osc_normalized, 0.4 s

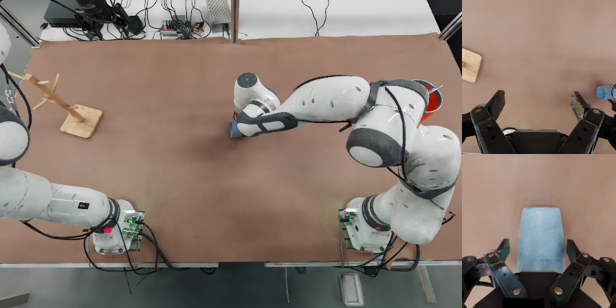R 406 -22 48, 0 2 -100, -99 -11 -1, 84. L 557 428 438, 2 -5 -100, 13 -99 5, 84. Camera -105 25 1037, 35 1 -94, -1 -100 -1

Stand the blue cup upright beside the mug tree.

[0.006, -0.341, 0.361, 0.000, 0.000, 0.000, -1.00, -0.189, -0.561, -0.351, -0.060, 0.078, 0.502, -1.00]
